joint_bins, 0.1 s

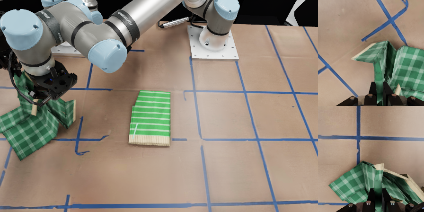R joints 56 -111 131 -117 -85 145, 378 -440 191, 14 1 -99, -2 100 0, 12. L joints -133 -134 -52 -82 80 -97, 458 -298 184, -10 -15 -98, 81 -59 1, 11. Camera 860 6 810, -50 7 -86, 3 100 7

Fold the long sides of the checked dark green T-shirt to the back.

129 129 126 129 128 134 0 129 130 126 129 128 127 0
